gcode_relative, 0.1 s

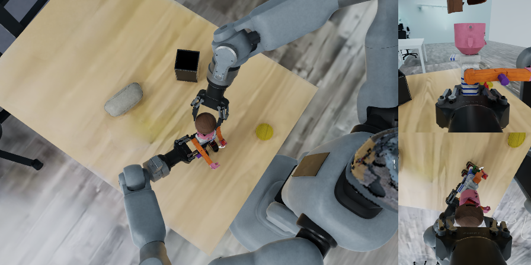R 396 31 337, -9 49 -87, -98 -19 0, 68. L 391 34 155, -33 -90 -27, -94 35 0, 37. Camera 251 250 1356, 14 -18 -97, -82 -57 -1

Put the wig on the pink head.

T1 G91 G1 X-0.7 Y0.2 Z-1.9 A0.0 B0.0 C0.0 S27.2
T2 G91 G1 X0.0 Y0.0 Z0.0 A0.0 B0.0 C0.0 S0.0
